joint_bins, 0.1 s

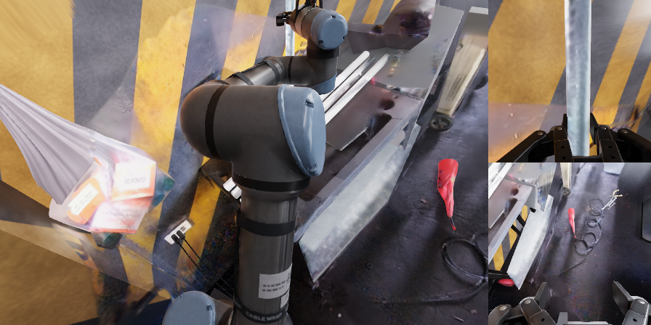R joints -72 -54 -113 -77 81 15, 376 -311 396, 46 -2 -89, 1 -100 3, 88. L joints -81 -129 -73 8 122 2, 864 396 375, 73 66 -21, 63 -76 -18, 31. Camera 72 8 736, 44 48 -76, 49 -84 -24

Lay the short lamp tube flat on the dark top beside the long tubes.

128 128 128 128 128 128 255 128 128 128 128 128 128 1
